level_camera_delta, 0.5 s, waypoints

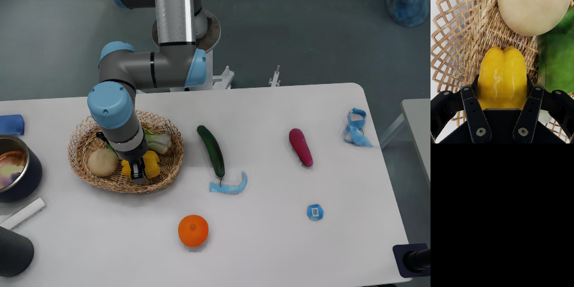R -190 815 353, -1 100 1, -19 -1 98, 63. Camera 856, 0 89 46, 100 0 0

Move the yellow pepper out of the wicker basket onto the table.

R500471501500500500459
